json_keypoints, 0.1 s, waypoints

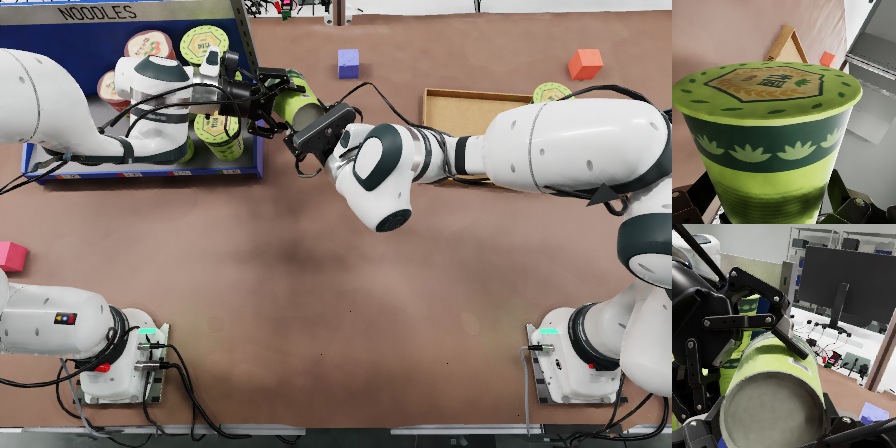R 448 93 269, 83 49 -27, 54 -82 17, 78. L 459 99 267, 7 -92 -38, 46 -31 83, 90. Camera -91 13 1034, 35 1 -94, 0 -100 -1
{"right": {"points": [349.0, 34.1, 301.1, 421.5, 133.5, 260.4, 475.0, 52.7, 277.0]}, "left": {"points": [450.3, 209.8, 312.5, 484.0, 82.3, 312.2, 434.0, 116.3, 220.9]}}

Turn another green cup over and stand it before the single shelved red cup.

{"right": {"points": [347.5, 34.9, 300.4, 431.8, 117.6, 264.4, 462.9, 69.8, 274.0]}, "left": {"points": [448.8, 206.5, 311.1, 482.1, 78.8, 311.4, 432.2, 112.8, 219.7]}}
